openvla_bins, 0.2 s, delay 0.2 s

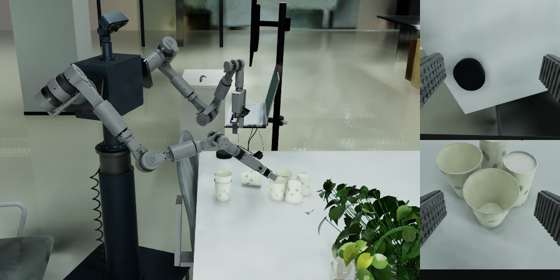R 243 141 1898, 71 47 53, 43 31 -85, 78. L 135 -44 2246, -1 94 35, -37 32 -87, 81. Camera 899, 0 -94 -34

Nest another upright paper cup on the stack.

132 130 130 128 128 128 255 128 128 128 128 128 128 255
